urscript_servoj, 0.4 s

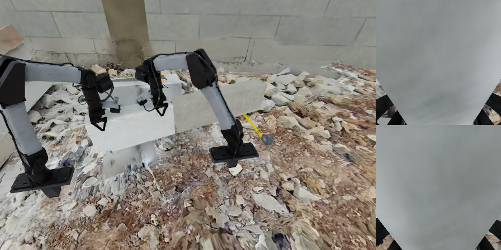R joints 48 125 109 -74 1 -55, 287 -88 186, 1 -1 -100, 98 22 1, 92. L joints -43 99 73 -63 0 34, 227 187 184, 1 0 -100, -98 -21 -1, 92. Camera -553 -90 783, 75 -13 -65, -18 -98 0
servoj([0.8297, 2.1851, 1.9033, -1.2903, 0.0174, -0.9600]) # right
rq_move(16) # right
servoj([-0.7553, 1.7362, 1.2723, -1.1013, -0.0031, 0.6021]) # left
rq_move(16) # left

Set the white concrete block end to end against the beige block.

servoj([0.7767, 2.1693, 2.0267, -1.3247, 0.0116, -1.0317]) # right
rq_move(123) # right
servoj([-0.7423, 1.7671, 1.4366, -1.1264, 0.0008, 0.6010]) # left
rq_move(122) # left
